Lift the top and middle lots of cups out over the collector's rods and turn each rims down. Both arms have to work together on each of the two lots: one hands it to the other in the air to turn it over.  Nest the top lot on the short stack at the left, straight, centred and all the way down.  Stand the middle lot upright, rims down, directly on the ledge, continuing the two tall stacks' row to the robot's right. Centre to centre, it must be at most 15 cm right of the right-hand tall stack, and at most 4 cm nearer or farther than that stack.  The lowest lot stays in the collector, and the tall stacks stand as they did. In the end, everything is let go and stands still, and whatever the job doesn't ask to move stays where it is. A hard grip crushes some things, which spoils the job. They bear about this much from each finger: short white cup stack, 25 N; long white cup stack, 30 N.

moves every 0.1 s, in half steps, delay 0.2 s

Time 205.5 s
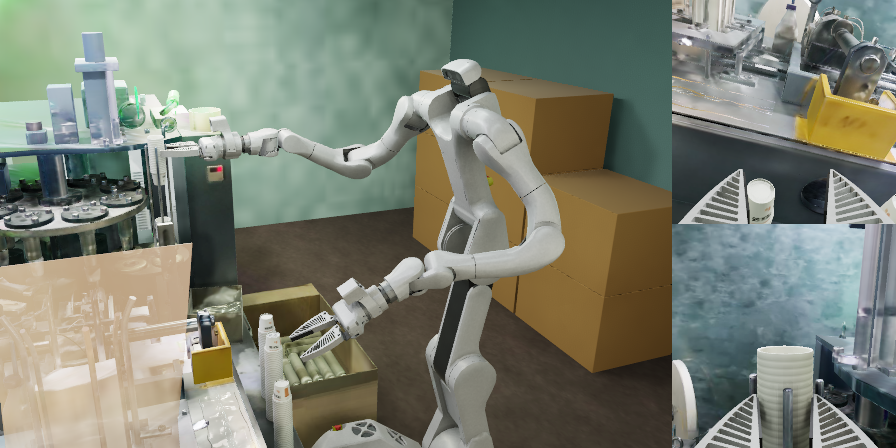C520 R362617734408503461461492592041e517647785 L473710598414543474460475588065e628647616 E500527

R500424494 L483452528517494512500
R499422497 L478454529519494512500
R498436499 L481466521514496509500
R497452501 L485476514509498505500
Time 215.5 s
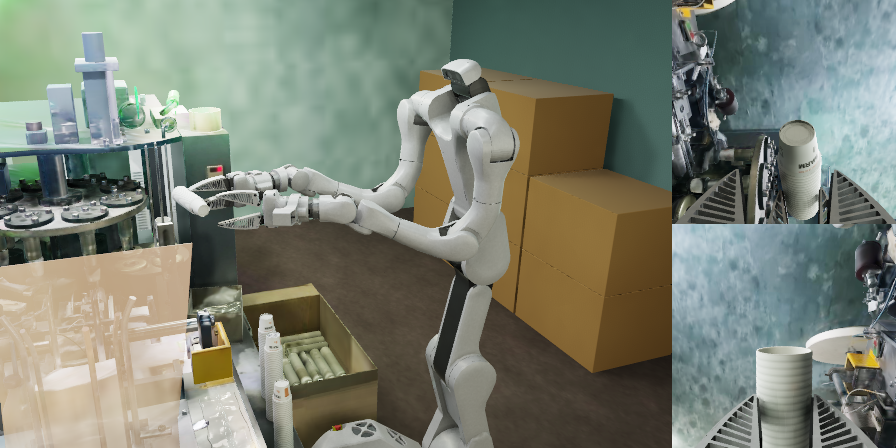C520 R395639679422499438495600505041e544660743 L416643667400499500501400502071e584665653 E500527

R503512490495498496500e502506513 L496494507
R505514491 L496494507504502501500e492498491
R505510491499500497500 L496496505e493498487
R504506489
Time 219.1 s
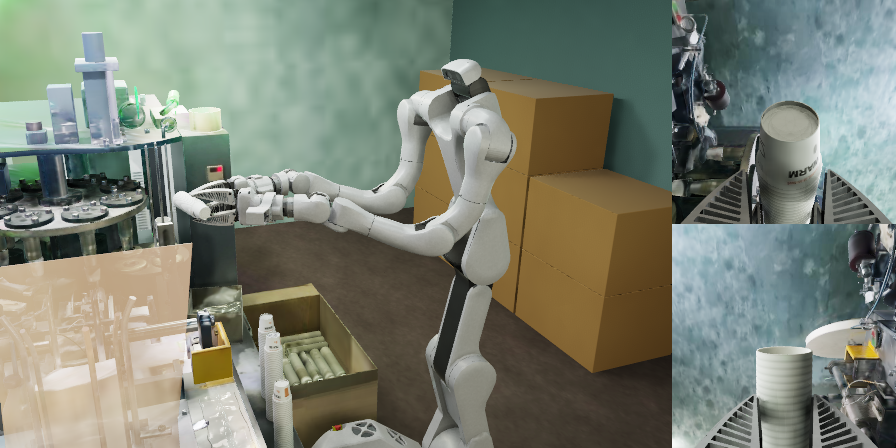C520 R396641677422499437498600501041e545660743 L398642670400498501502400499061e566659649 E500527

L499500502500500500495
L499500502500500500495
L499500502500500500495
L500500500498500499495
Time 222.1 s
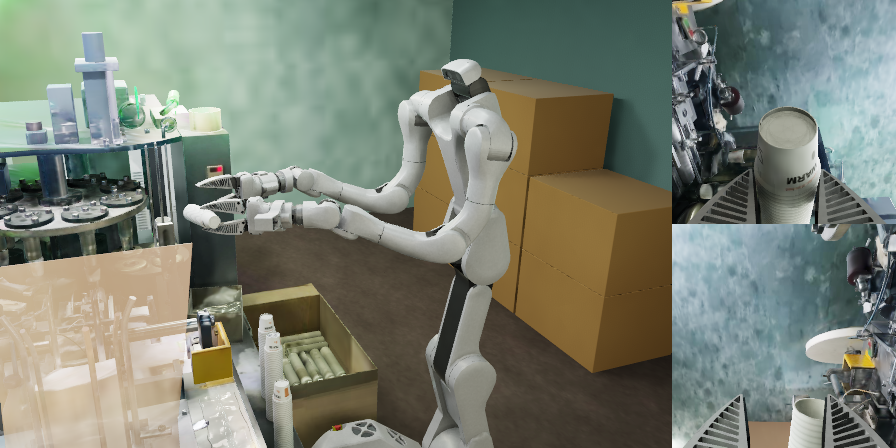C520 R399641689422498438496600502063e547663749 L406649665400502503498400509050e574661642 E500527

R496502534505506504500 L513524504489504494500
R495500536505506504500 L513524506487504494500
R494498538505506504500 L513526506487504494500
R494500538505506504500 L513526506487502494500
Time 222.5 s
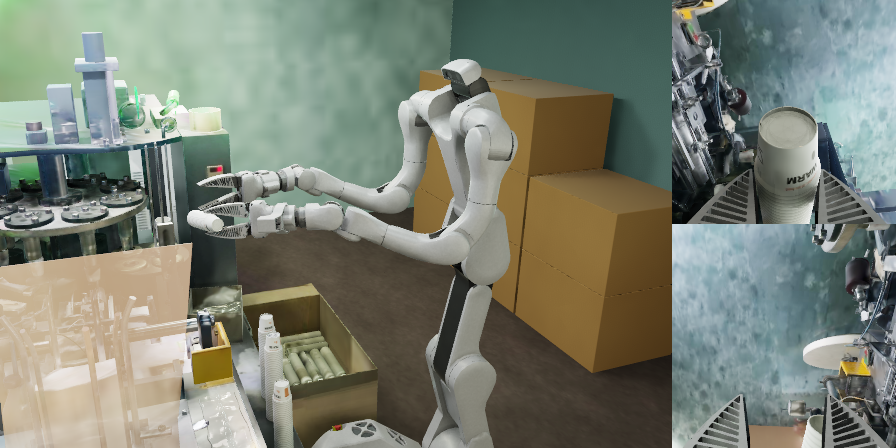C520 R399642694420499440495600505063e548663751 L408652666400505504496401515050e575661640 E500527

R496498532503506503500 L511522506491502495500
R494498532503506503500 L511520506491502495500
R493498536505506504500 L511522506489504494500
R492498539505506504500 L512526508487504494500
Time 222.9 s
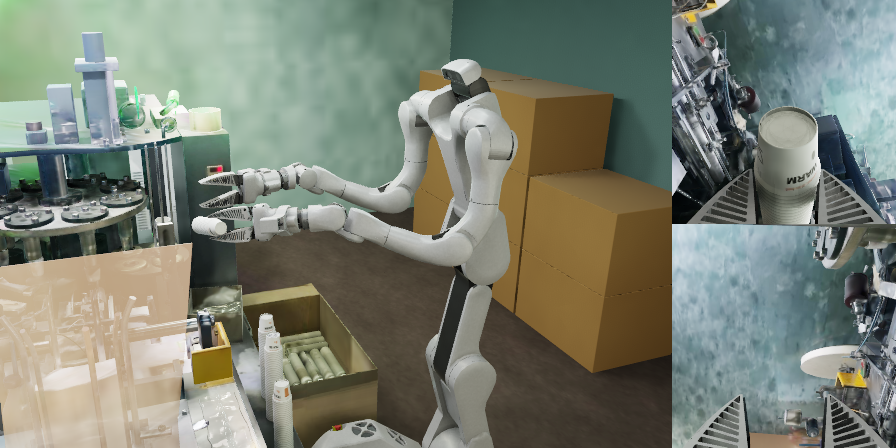C520 R399642699419499442493599508063e550664753 L410656667401509506493403522050e577661639 E500527

R492498539505506504500 L513526506487502494500
R492498537505508504500 L515526507487502494500
R492498537506508506500 L513524506487504494500
R494498532505506504500 L511522506489504494500
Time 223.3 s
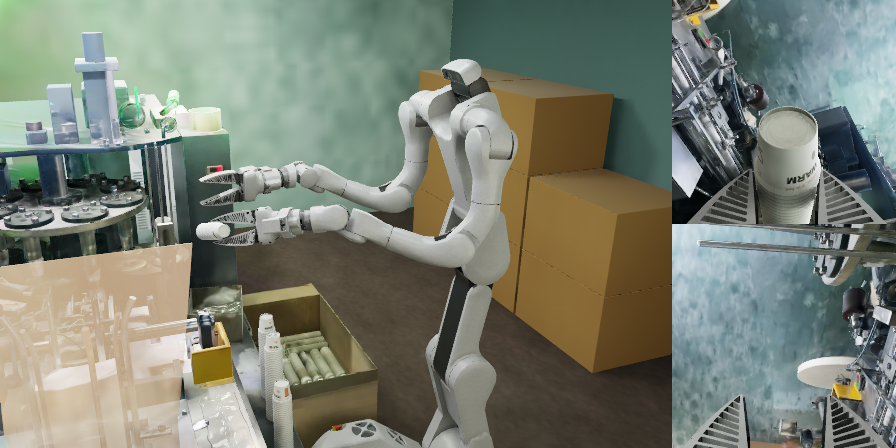C520 R398642705417500445492599512063e550664755 L412660668401513507490405530050e578661637 E500527

R494498534505506504500 L511522504491502495500
R493498536505506504500 L513522506489502494500e508502500
R492498537505506504500 L513526506487504494500
R492498537505506504500 L513524506489504494500
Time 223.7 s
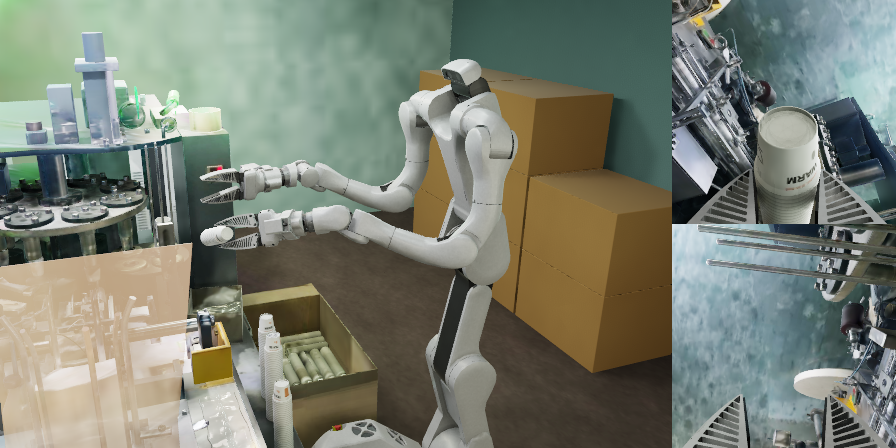C520 R397642710415500448489598517063e551665757 L415664669402516507488408536050e579661635 E500527

R492498537505508506500 L513524504487502494500
R492498539505508506500 L513526506487502494500
R494498534505506504500 L511522506491502495500
R497496524 L513524504489502494500
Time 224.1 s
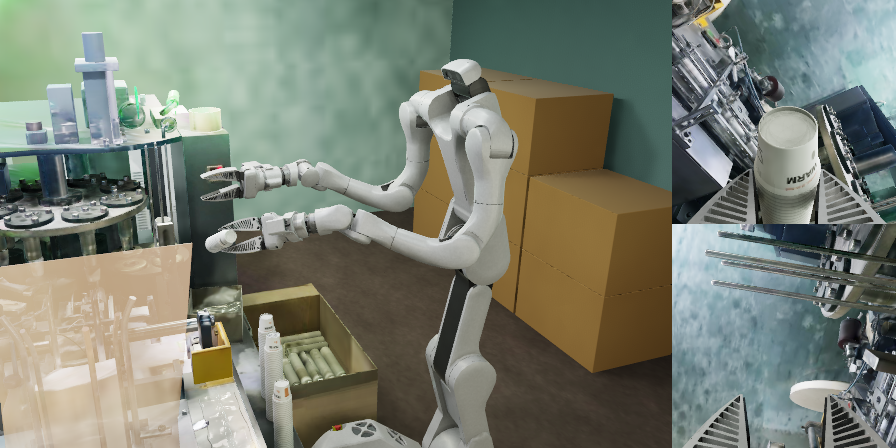C520 R396642716413499451488597521063e552665759 L417668670402520508485411544050e580661634 E500527

R497496518 L515526507485504493500
R495498515502502501500 L517530507483504493500
R496500513 L517530505485504493500
R498500512501502503500 L515528505485504493500
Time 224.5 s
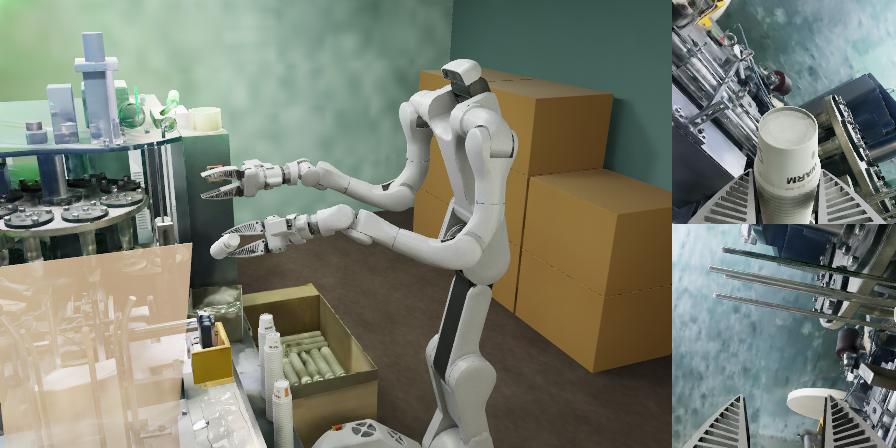C520 R395642720412499453487596523063e552665760 L419672671403525508483416551050e581660633 E500527

R499500510 L511522504489502494500
R498500508 L511520504489502494500
R496498507 L513522504487504494500
R496498507 L515526507485504493500
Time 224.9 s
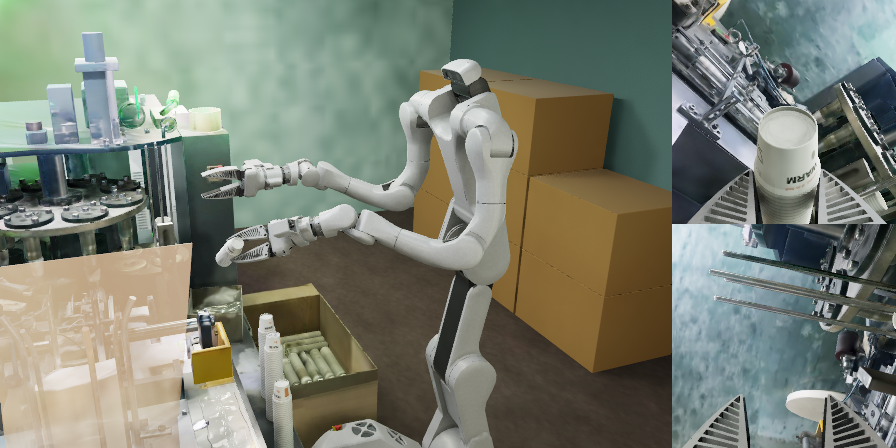C520 R395642721412499453486596524063e553665761 L422676672405529508481421558050e582660631 E500527

R498498508 L515526505485504493500
R498498508 L513526504485504493500
R496498507 L508516500489502496500
R496498507 L510516503489502496500
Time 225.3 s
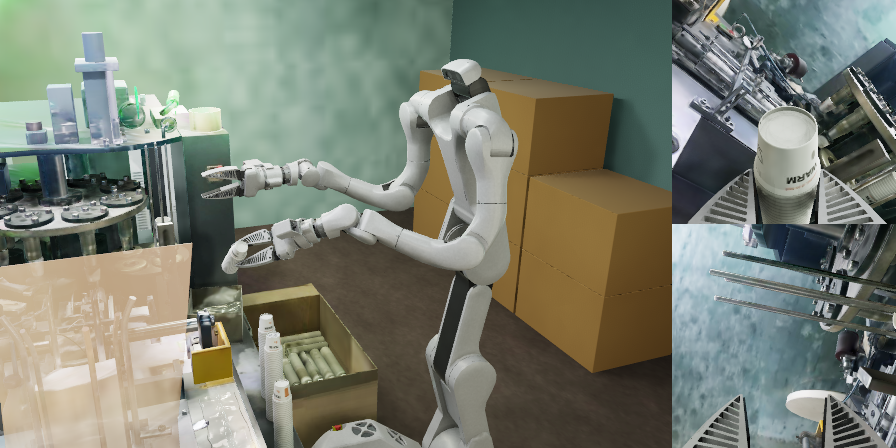C520 R395642721412499453486596524063e553665761 L425682674406534508479427565050e582660630 E500527

R496498507 L511520504487502494500
R496498507 L513524506485504493500
R496498507 L513522504483504495500
R498498506 L513524504483504493500e502502507
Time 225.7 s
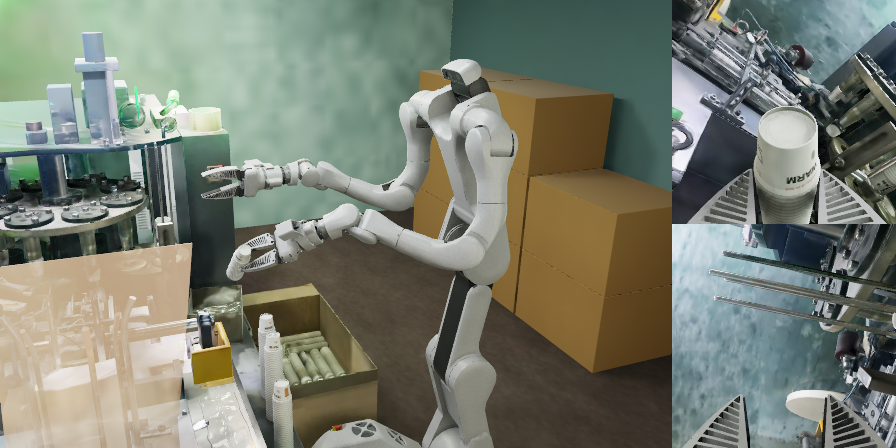C520 R395642721412499453486596524063e553665761 L428686675408538507478433571050e582659629 E500527

R499498504 L508516502489502494500e503504509
L511518506491502495500
L515524507489504494500
L517530505485504493500
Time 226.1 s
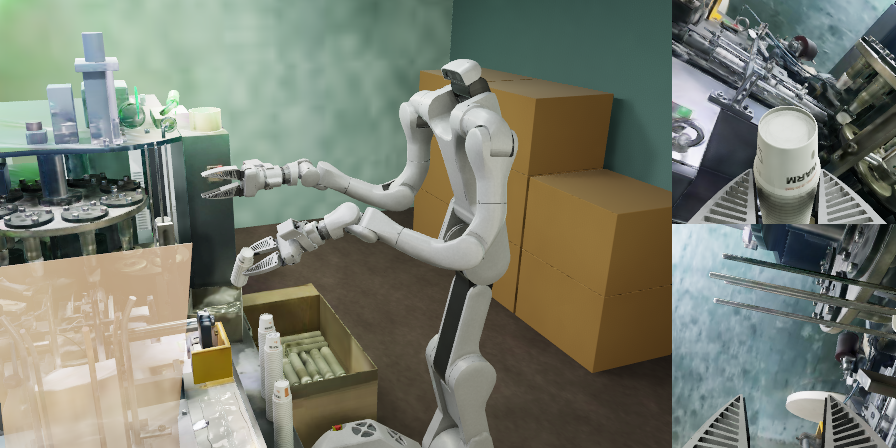C520 R395642722411499454486596524063e553665761 L430689676409542505477441577050e582660630 E500527

L516528503485504493500
L513526504485504493500
L508516500489502496500e503506511
L506518500490502497500e504506514
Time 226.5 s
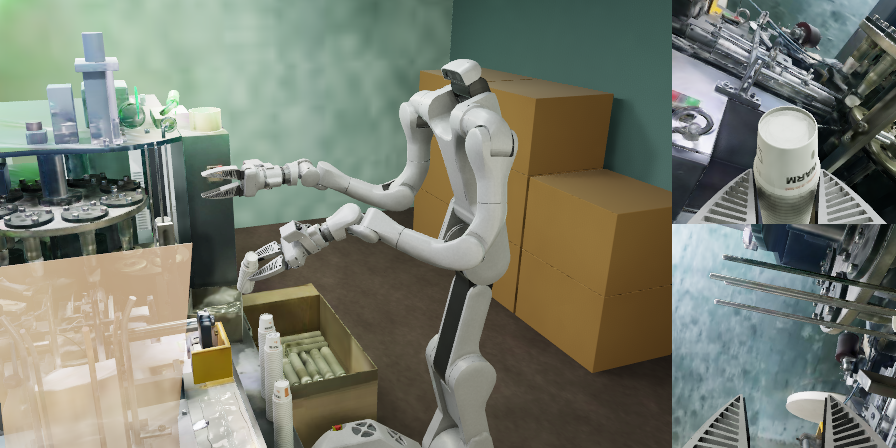C520 R395642722411499454486596524063e553665761 L433695677411546504477449583050e582660630 E500527

L509528505491504495500
L511534506487504494500
L510532503487504494500
L508530500487504496500
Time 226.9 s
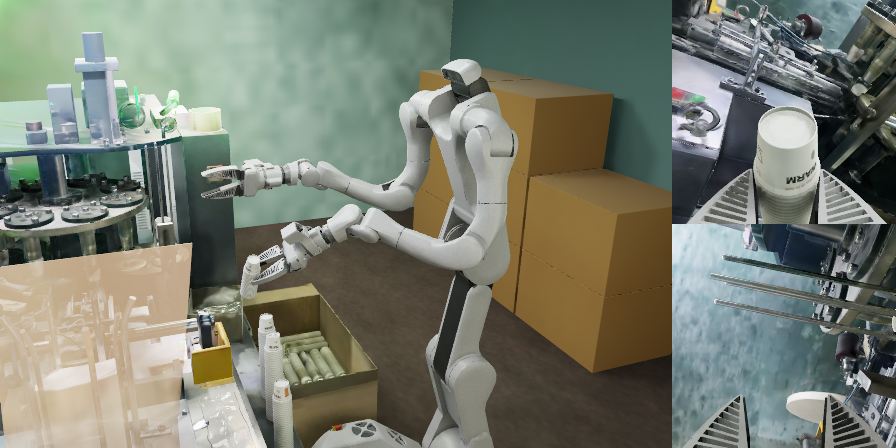C520 R395642722411499454486596524063e553665761 L435699678413549502477455586050e582660631 E500527

L505524497489504496500e502506513
L505528497489504496500e503508516
L507534504491504495500
L507536504491504495500
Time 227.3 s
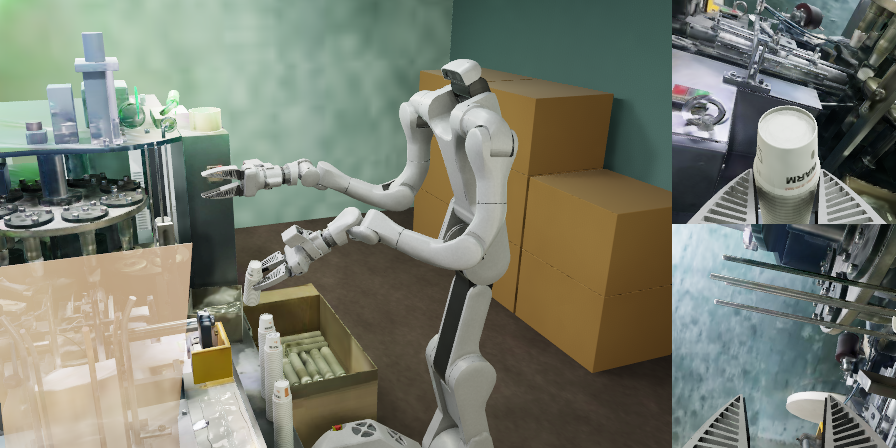C520 R395642722411499454486596524063e553665761 L436704678414551500479463590050e581660632 E500527

L504532501491504495500
L500530500490506497500
L500530500489506496500e497502510
L501524496490504497500e500504513
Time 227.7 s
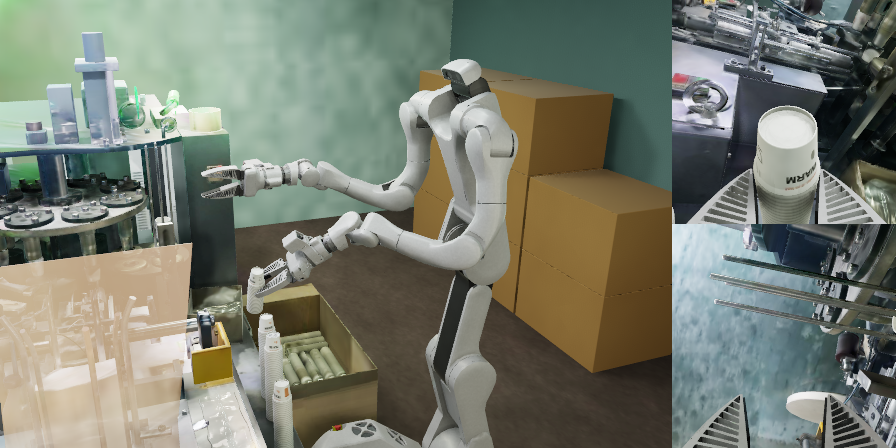C520 R395642722411499454486596524063e553665761 L438710679416554500480469593050e581661633 E500527

L501528503495504496500
L500532500494504498500
L498532499492504498500
L495528494492504498500
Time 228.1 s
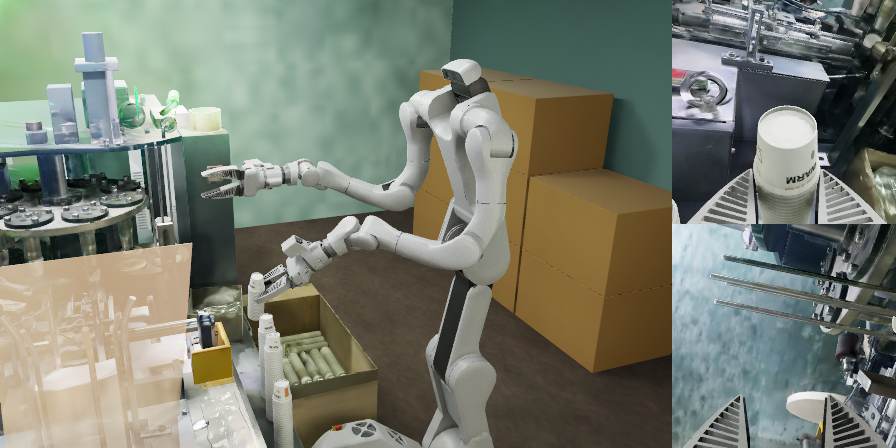C520 R395642722411499454486596524063e553665761 L438715679417555500483475595050e581661634 E500527

L494526494492504500500
L494528494492504500500
L494528494492504500500
L494520494494502500500
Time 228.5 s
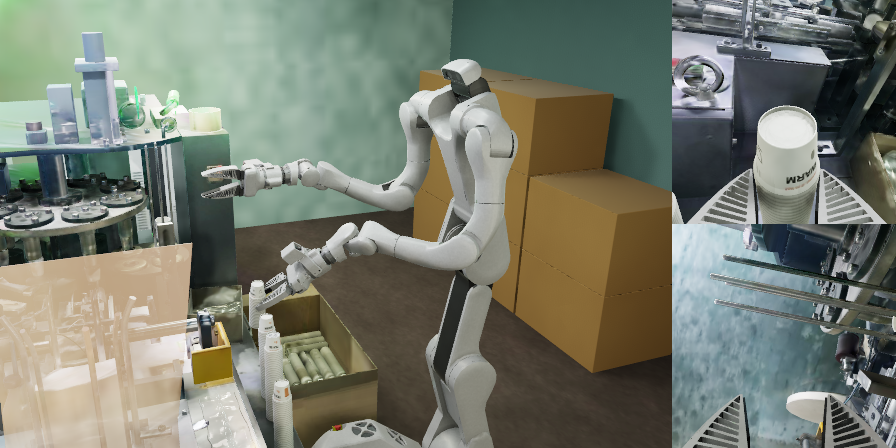C520 R395642722411499454486596524063e553665761 L438722679418557499485480597050e579660634 E500527

L494520494494502500500
L493522496494504500500
L493526496494504498500
L492526493494504498500
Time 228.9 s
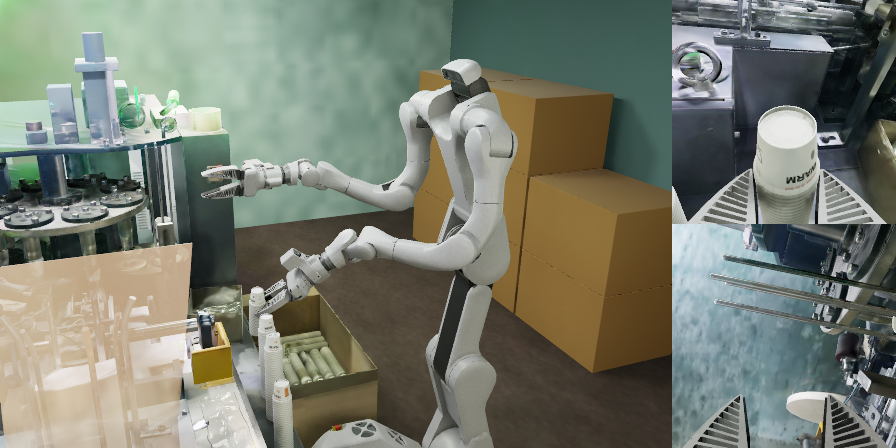C520 R395642722411499454486596524063e553665761 L438727678419558499487484598050e577660634 E500527

L491524495494504500500
L491524495494504500500
L491526495494504500500
L491522495494504500500
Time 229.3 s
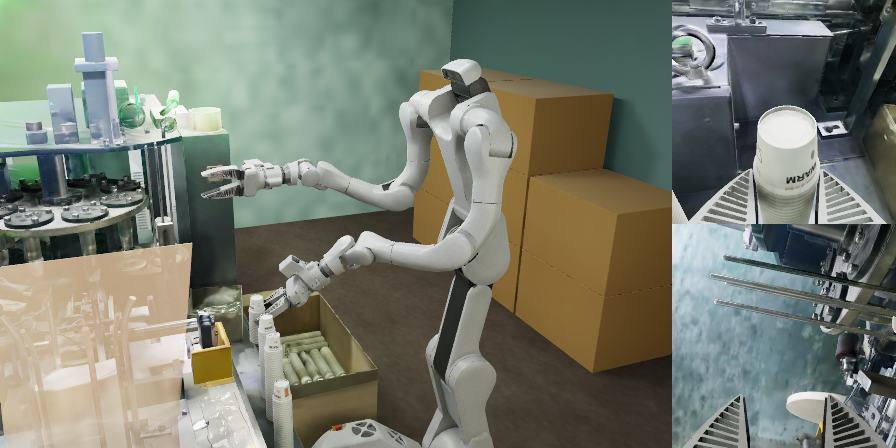C520 R395642722411499454486596524063e553665761 L438733678420560499490489599050e575659634 E500527

L492522498494504500500
L490522497494504500500
L492524498
L490524497496502501500e492502512
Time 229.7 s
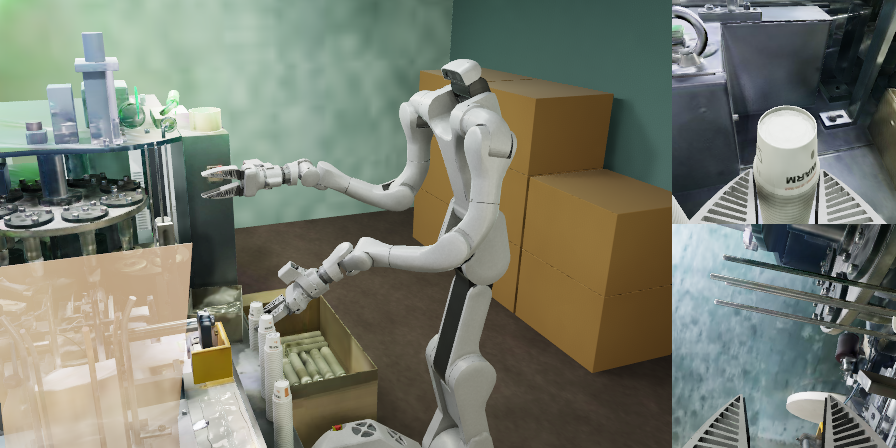C520 R395642722411499454486596524063e553665761 L437739677420561499493493600050e573659635 E500527

L492526498496504501500
L494526498496504499500
L492524498
L490520499496502501500
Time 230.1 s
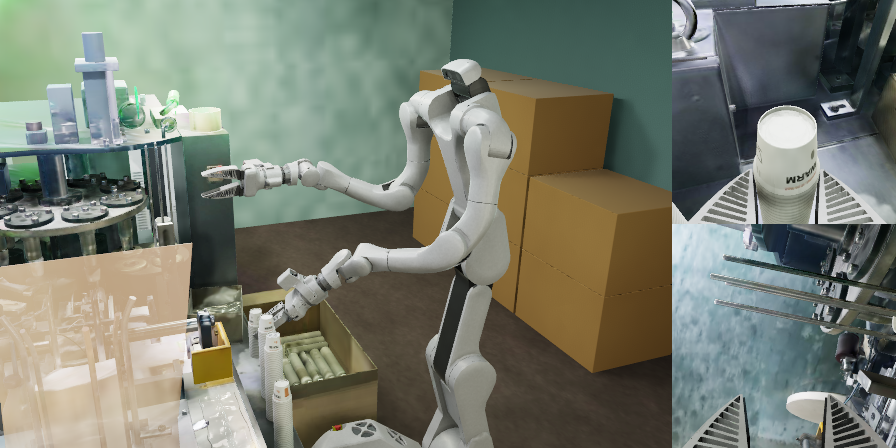C520 R395642722411499454486596524063e553665761 L437745677421561499496496600050e571659637 E500527

L492520500
L494518500
L494514498
L494512500
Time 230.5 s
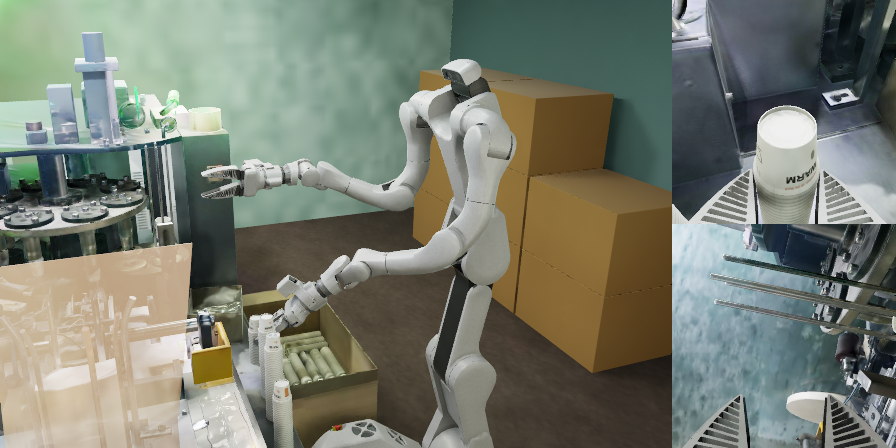C520 R395642722411499454486596524063e553665761 L437751677422562499497498600050e569658638 E500527

L492510500
L494510500
L494508500
L494508500
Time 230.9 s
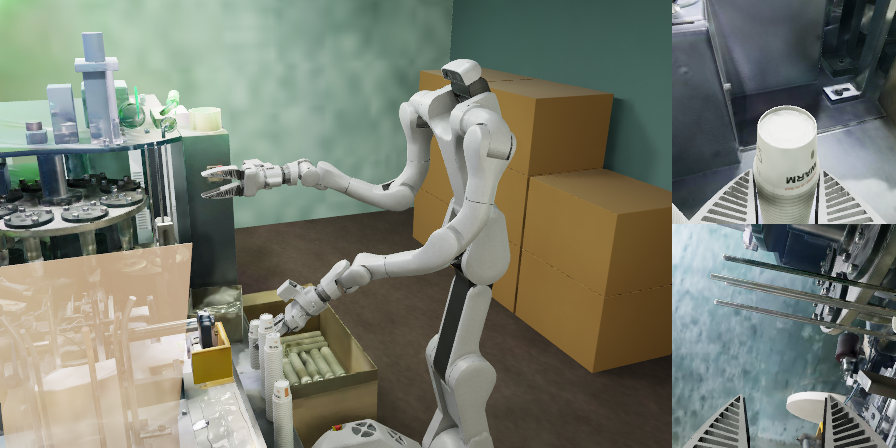C520 R395642722411499454486596524063e553665761 L437754677422562499497498600050e567658640 E500527

L492504500
L494504500
L494504500
L494504500
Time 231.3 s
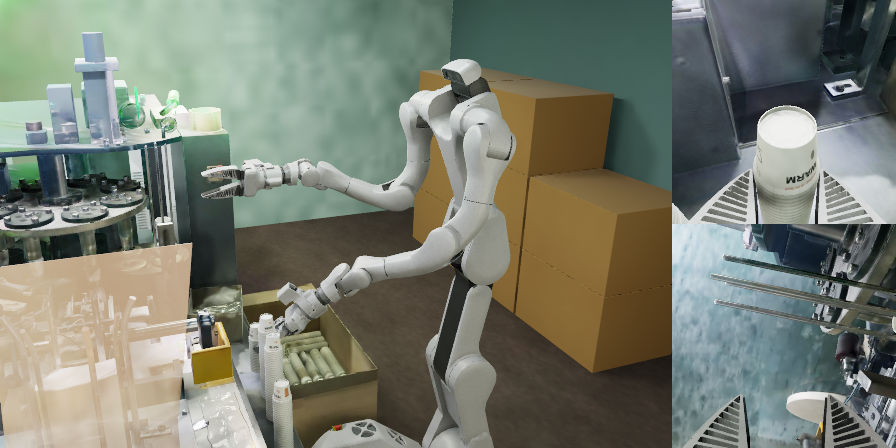C520 R395642722411499454486596524063e553665761 L437757677422562499497498600050e566658641 E500527

L494504500
L494504500
L494504500
L492504500
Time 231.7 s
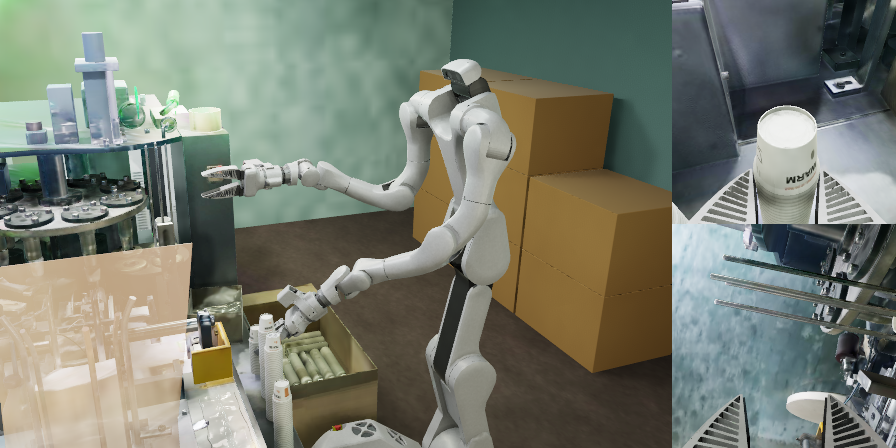C520 R395642722411499454486596524063e553665761 L437759677422562499497498600050e566658642 E500527

L494504500
L494504500
L494500500
L492496500
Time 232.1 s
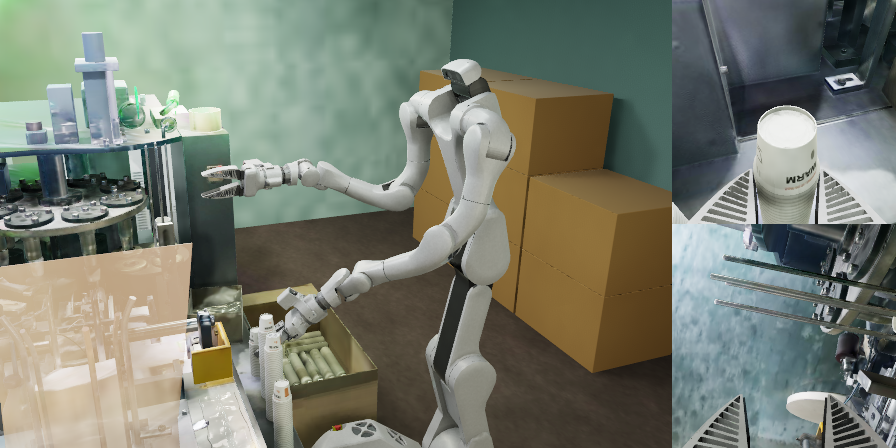C520 R395642722411499454486596524063e553665761 L437761677422562499497498600050e564657643 E500527

L492494500
L494494500
L494494500
L494494498
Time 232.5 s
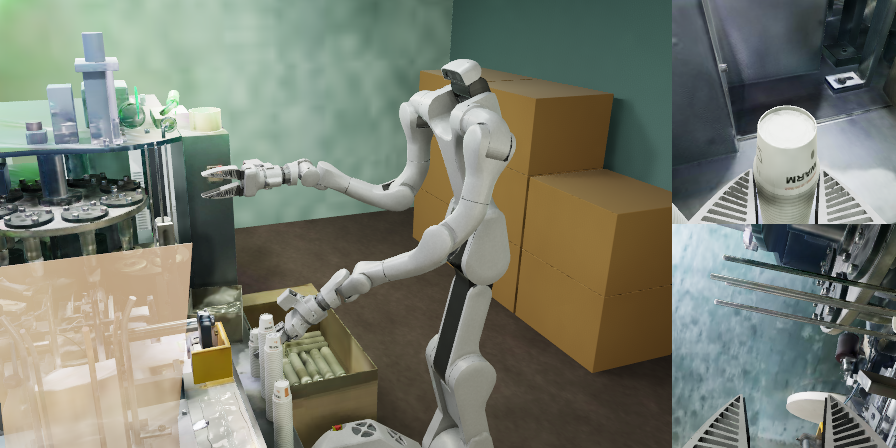C520 R395642722411499454486596524063e553665761 L437761677421562499497498600050e564657644 E500527

L494494498
L494494500
L494496498
L494496498
L494494498
L494494500
L494494500
L494494498
L494494498
L494496498
L496496499
L494494498
L494494500
L496496499
L496496499
L496496499
L496496499
L496496499
L496496499
L497498497
L497498497
L497502497
L499508497
L497510501
L497504503
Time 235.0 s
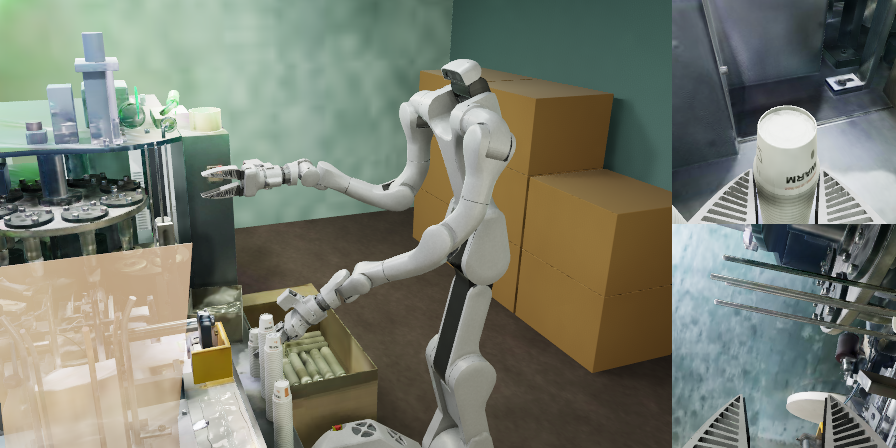C520 R395642722411499454486596524063e553665761 L436761676421561498497498600050e564657644 E500527

L495502503
L497504501
L497504501
L497504503
